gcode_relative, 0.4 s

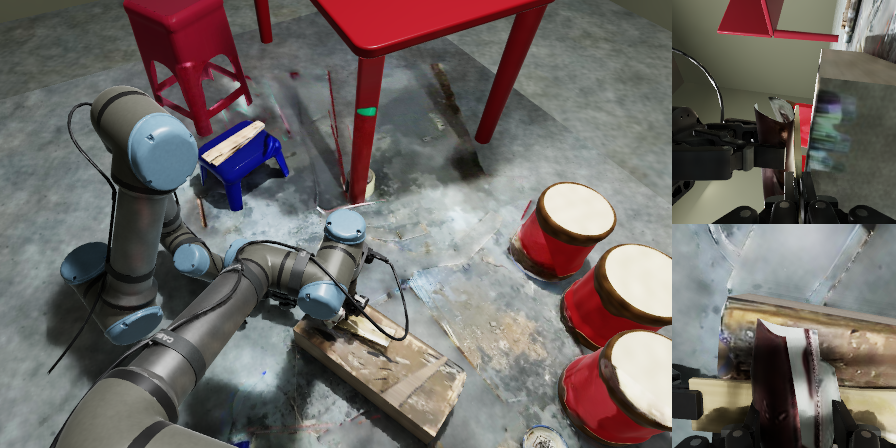R 465 -43 124, -6 -4 -100, 55 -83 1, 51. L 415 27 97, 57 -81 15, -2 -20 -98, 5. Camera 260 -400 1034, 29 51 -81, 87 -49 0

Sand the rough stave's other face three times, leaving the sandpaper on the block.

T1 G91 G1 X13.6 Y-20.0 Z1.7 A0.0 B0.0 C0.0 S11.3
T2 G91 G1 X0.0 Y0.0 Z0.0 A0.0 B0.0 C0.0 S0.4
